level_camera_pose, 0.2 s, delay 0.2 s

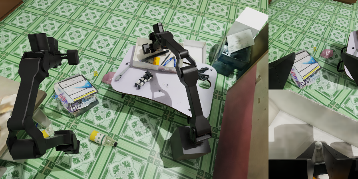R 126 844 789, -14 86 49, 96 0 28, 9. L -336 584 512, -3 64 77, 100 -1 4, 86. Camera 873, -1 87 49, 100 1 0
R532711447486586549596500528009 L416646378497564577600499504086

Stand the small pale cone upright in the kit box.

R532712447486586549596500528026
